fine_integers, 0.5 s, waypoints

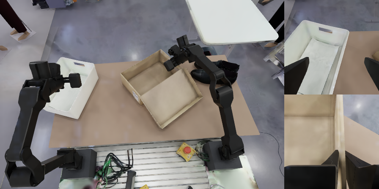R 562 -184 96, 45 28 -85, 56 -83 2, 3. L 348 384 287, 77 -2 -64, -2 -100 1, 86. Camera -116 34 902, 49 -1 -87, -6 -100 -2
56190,-18394,9560,-27637,-8461,-7972,306,34827,38431,28667,28289,-188,13193,8584

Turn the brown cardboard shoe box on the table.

53194,-18322,9739,-28897,-6200,-7770,0,34831,38431,28692,28285,-189,13201,8600
